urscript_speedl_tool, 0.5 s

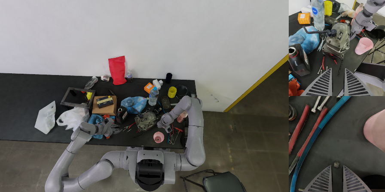R 152 1489 479, -8 98 15, -84 1 -55, 23. L -200 1194 364, 52 81 27, 60 -12 -79, 26. Camera 1524, 0 88 48, 100 0 0

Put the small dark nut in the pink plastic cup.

speedl(in_tool([0.002, -0.002, 0.003, 0.00, 0.00, 0.00]), a=5) # right
rq_move(204) # right
speedl(in_tool([0.000, 0.000, 0.000, 0.00, 0.00, 0.00]), a=5) # left
rq_move(198) # left
